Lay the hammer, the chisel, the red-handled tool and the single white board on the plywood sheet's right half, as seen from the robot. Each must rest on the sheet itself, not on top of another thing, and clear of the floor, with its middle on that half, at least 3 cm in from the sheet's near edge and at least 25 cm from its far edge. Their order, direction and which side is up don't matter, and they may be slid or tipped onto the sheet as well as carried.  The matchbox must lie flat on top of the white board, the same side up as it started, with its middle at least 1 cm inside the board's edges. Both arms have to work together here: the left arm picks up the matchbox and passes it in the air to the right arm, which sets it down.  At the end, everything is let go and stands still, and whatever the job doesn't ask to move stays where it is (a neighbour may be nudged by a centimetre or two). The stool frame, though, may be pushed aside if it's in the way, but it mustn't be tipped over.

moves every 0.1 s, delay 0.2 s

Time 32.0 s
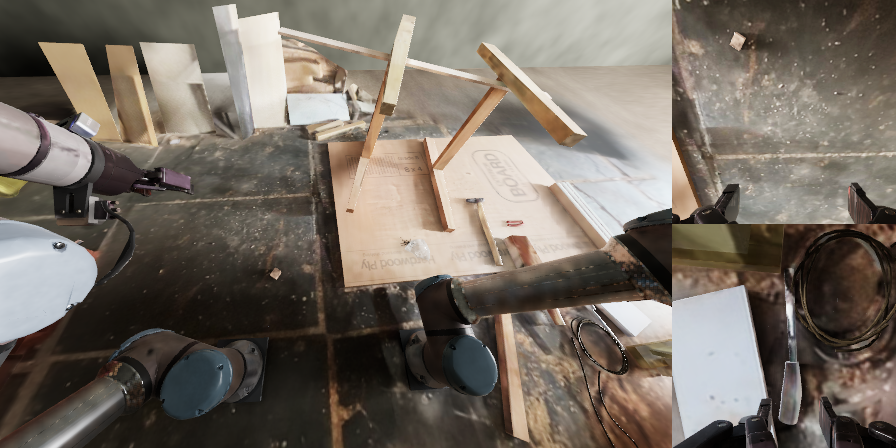C559 R751666278500600500402500481042 L410587320498589546400501494088

R500503498
R500503499
R500502499
hold
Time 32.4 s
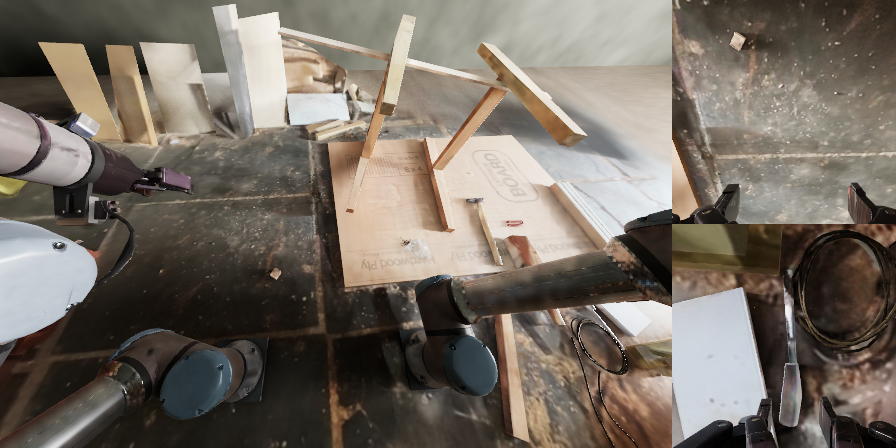C559 R751667278500600500402500481042 L410587320498589546400501494088

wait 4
R500504500
R500508500
R500519499
R499531499
R499545498
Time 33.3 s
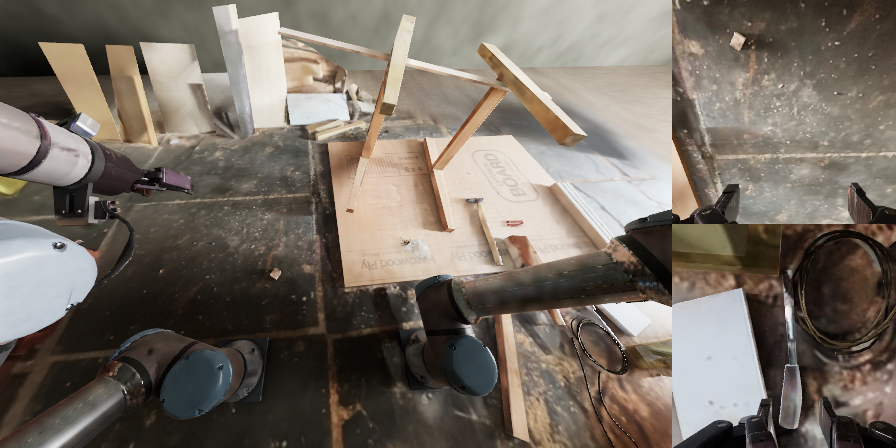C559 R751668278500600500402500482042 L410587320498589546400501494088

R499556497
R499558498
R499556498
R499546499
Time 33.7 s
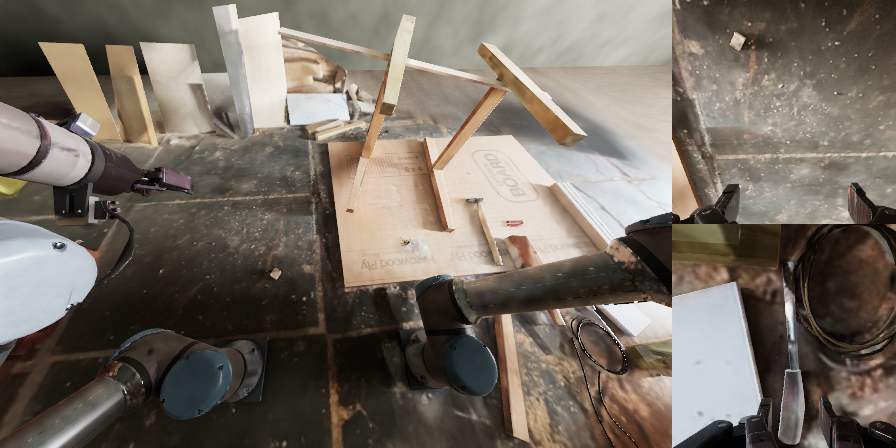C559 R751677277500600500402500482042 L410587320498589546400501494088

R499536499
R499524499
R499515500
R499508500500501500460
